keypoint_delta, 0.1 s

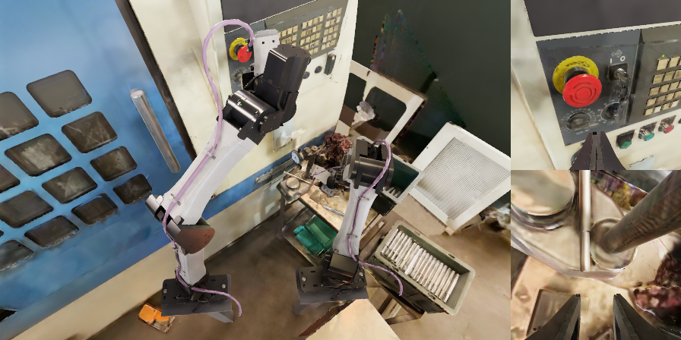R 249 961 576, -40 78 48, 47 -27 84, 22. L -6 359 529, -24 18 96, 97 1 24, 0. Camera 1046, -2 83 56, 100 3 0

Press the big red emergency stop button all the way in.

R492502503491494501485496495 L498497498501498501501498501
